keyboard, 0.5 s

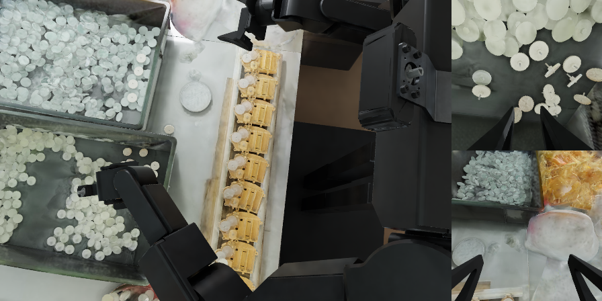R 3 744 450, -80 55 22, 18 -14 97, 99. L -218 886 81, 4 100 9, -14 -8 99, 29. Base. Camera 931, 0 98 19, 100 0 0

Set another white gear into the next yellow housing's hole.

L> f14 s6 k1 j1
